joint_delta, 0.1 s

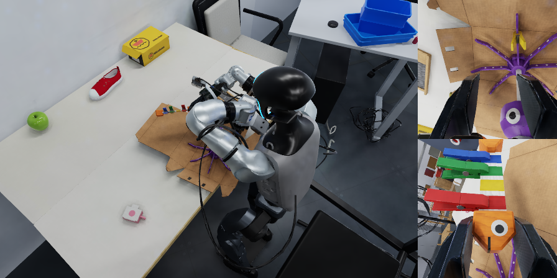R joints -64 -26 -1 30 71 79 16, 367 -10 149, 29 90 -32, 39 -42 -82, 34. L joints -128 31 -85 -40 -28 46 -57, 166 -38 153, 16 -11 -98, -25 96 -15, 37. Camera -145 516 958, 37 -46 -81, -78 -63 0

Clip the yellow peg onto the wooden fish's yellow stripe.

R500500500500500500500486 L524456466500491560519501
